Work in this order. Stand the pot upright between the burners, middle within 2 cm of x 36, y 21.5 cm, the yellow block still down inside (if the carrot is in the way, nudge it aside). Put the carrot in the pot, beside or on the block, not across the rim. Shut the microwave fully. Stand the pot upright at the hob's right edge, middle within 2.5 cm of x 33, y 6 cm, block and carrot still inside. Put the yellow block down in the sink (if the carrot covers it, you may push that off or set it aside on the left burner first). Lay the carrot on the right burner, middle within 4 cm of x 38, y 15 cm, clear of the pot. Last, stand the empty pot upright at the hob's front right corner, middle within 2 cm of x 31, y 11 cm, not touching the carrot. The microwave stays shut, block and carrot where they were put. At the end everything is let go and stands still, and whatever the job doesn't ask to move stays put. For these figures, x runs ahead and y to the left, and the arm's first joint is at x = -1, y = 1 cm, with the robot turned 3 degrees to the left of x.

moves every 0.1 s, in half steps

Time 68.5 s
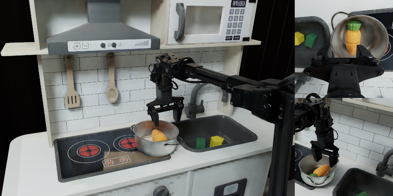C522 R514577405508599513404511473052

R481500490500500497500
R481498490500502497500
R480498488
R484498490
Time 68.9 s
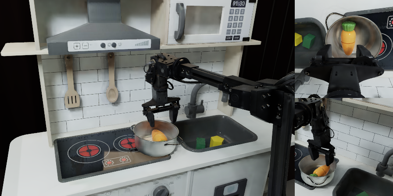C522 R511577404508599513404511475052

R491498492
R493500495
R495500497
R495500497
R496500495
R496500495
R496498495
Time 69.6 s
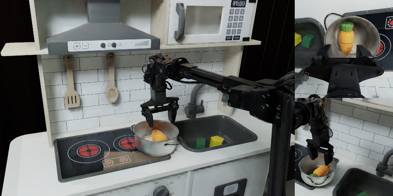C522 R510577404509599513404512474052

R497500497
R497500497
hold
R497500497
R496500495
R496500495
R497500497
R497500497
R497500497
R496526495
R495556497502496499500
R495562497
R498558494
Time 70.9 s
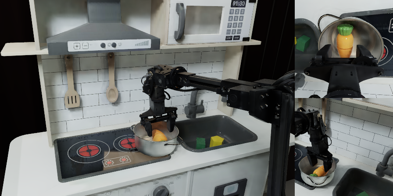C522 R510585404508599514404512474052

R496548495
R499544496
R497526497499498498460
R497512497499498498460
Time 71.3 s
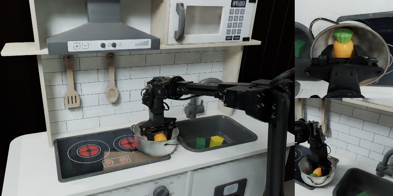C522 R510591404509599514404512474037

R497502497500498500461
R497502497499498498466
R496504498499498498466
R496502498500498500466
R497470497501498502490
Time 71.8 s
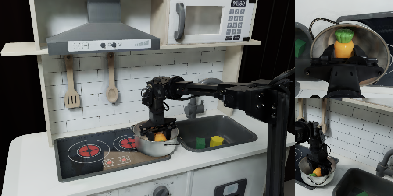C522 R510591404509599513404512474034

R496436498503496503490
R495426497
R496430498
R496440495
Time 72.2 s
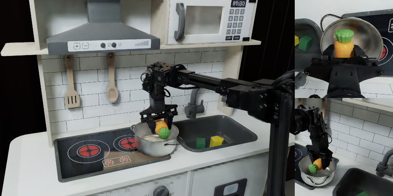C522 R510581404510599513404513474034

R496448495
R496470495
R495486497
R496496495
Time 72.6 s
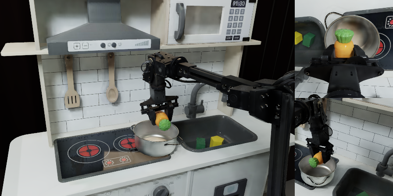C522 R510576404509599513404513474034

R496496495
R496496495
R496496495
R496496495
R496496495
R496496495
R496496495
R496496495
R496496495
R496494495
R482504500501514502490
R466512503501530504490
R456512503502536506490
R456512503504534505490
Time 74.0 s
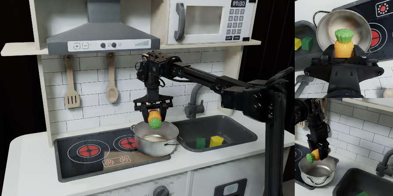C522 R505575405508598515401509495034

R454508502505534506490
R456506501505532506490
R457506502504532505490
R457506502505532506490
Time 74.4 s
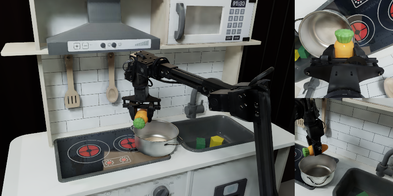C522 R498576407507598517402503522034

R459506504505534506490
R460506502507534505490
R457508502505534503490
R456510501504532505490
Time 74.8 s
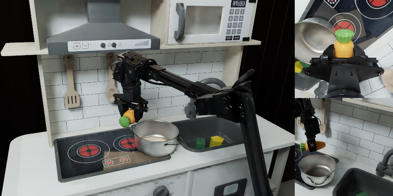C522 R490576408507598520412497547034

R452528502503530503490
R450540503500530500490
R466532500497516497490
R476536497
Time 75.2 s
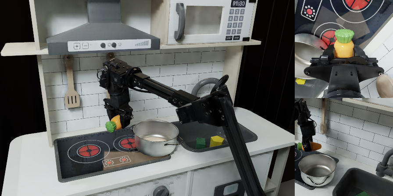C522 R483582409509598518421496561034

R483536499496498498490
R483534499
R483534499
R487520498
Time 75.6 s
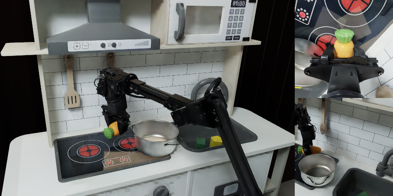C522 R482587410510598517421498561034

R492516496499500498490
R495516494
R496520493496498498490
R495516491
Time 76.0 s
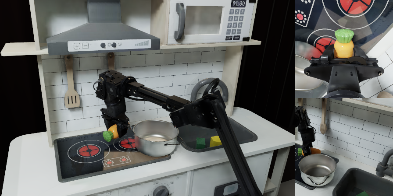C522 R482589410511598517421499562034

R496518493
R498518494
R496512495
R496504495499500498516
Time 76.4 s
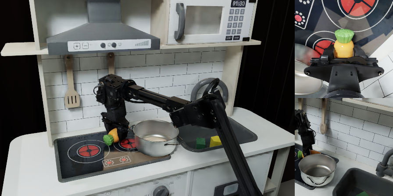C522 R482592410512598516421499561035

R495502494500500500516
R495502494500500500514
R495502494
R495502494
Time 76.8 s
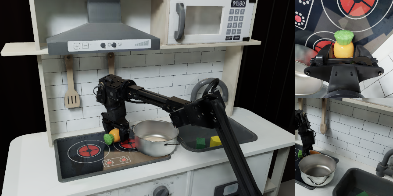C522 R482592410512598516421499562049

R493502495
R493502495
R495502494
R494502492
R495502494
R495502494
R495500494
R495502494
R493502495
R495502494
R495502494
R495502494
R495502494
R495502494
R495502494
R495458494505498506500
R495416497515498511500
R506408498514492514500
R516410500513484512500
R519446492502472506500
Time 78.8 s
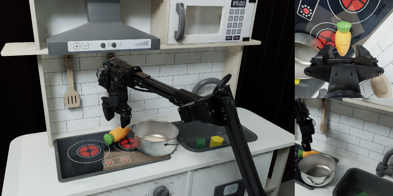C522 R482579409504597524417490555049

R522478486496464501500
R519490482493462501493
R520496483492464499493
R521494488492466499493
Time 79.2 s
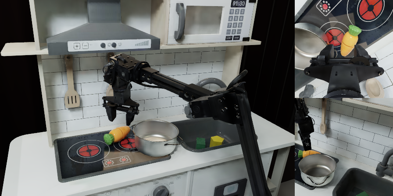C522 R485577406500598519405494529042

R521496488492466499500
R523498483489464499495
R526498481486464496500
R524498482487466498495
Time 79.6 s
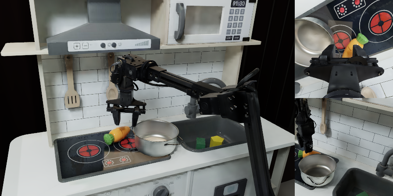C522 R488578403498599512400498503037

R523498483487466498500
R523498483490468498495
R520498486492472499500
R515498487492478499500
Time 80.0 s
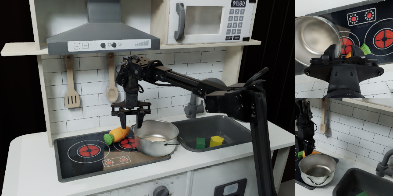C522 R491578400499600506402500481031

R515498490492480499500
R515498490492480499500
R515500487492478499500
R512498490494484500500
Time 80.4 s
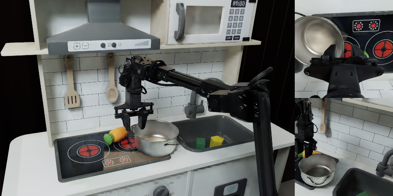C522 R493578398499600502406500466031

R508498494497494500500
R504498499
R504496499
R503498497
R503498497
R504498499
R504498499
R504496499
R503498497
R503498497
R503498497
R503496497
R504498499
R500526500497500500500
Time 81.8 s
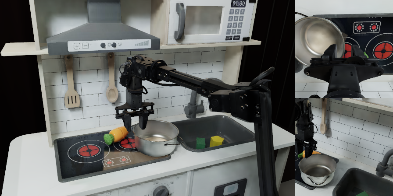C522 R494579398500600501406500465031

R498552504
R498542504
R500534500
R500536500
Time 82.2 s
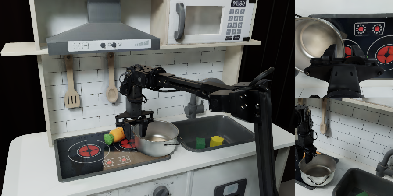C522 R494585398499600502407500465031

R503526497496500501469
R502510499496500501469
R501504502498500501482
R500506500498500501494
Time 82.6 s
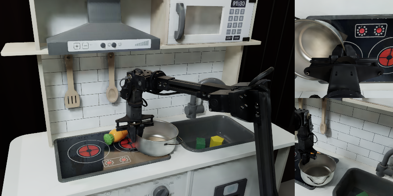C522 R494587398499600501406500465007

R500504500498500501494
R500504500498500501494
R500472500
R501438502501500504494
R502454499
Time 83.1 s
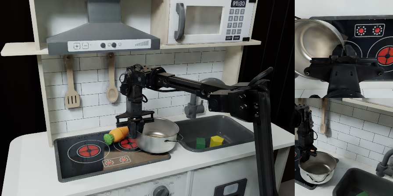C522 R494583397500600500406500465006

R501480502
R503496500
R502494499
R502494499
R500496497
R503496500
R503496500
R503496500
R502494499
R502496499
R502496499
R502494499
R488498476
R477500457
R474498457
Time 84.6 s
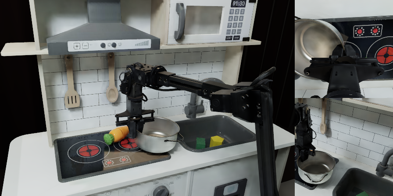C522 R493583395500600500406500467006

R475506461
R476510465
R483510470
R488504479
